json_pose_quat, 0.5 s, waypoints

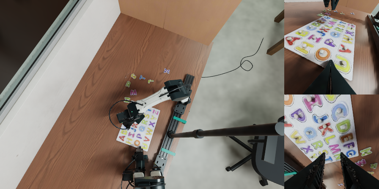R 257 -12 83, 0 0 -100, 96 -30 0, 36. L 155 165 19, 34 -81 -47, -89 -44 13, 0. Camera 166 119 1115, 11 -27 -96, -92 -39 0
{"right": {"position": [0.257, -0.012, 0.083], "rotation": [0.001, 0.805, 0.594, -0.001], "gripper": 0.036}, "left": {"position": [0.155, 0.165, 0.019], "rotation": [0.317, 0.747, -0.422, 0.405], "gripper": 0.000}}

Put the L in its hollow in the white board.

{"right": {"position": [0.279, -0.133, 0.085], "rotation": [0.000, 0.949, 0.311, 0.053], "gripper": 0.037}, "left": {"position": [0.148, 0.174, 0.001], "rotation": [0.291, 0.774, -0.436, 0.356]}}
